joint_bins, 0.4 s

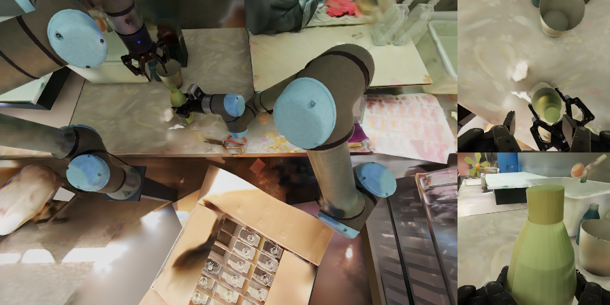R joints 138 -48 107 -214 -72 172, 344 232 136, 34 85 -40, 93 -38 0, 72. L joints 37 -106 107 -92 -89 95, 337 256 308, 3 0 -100, 54 -84 1, 60. Camera -120 -24 774, 34 4 -94, 3 -100 -3

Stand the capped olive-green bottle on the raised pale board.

128 128 128 128 128 128 94 132 123 124 136 128 132 173
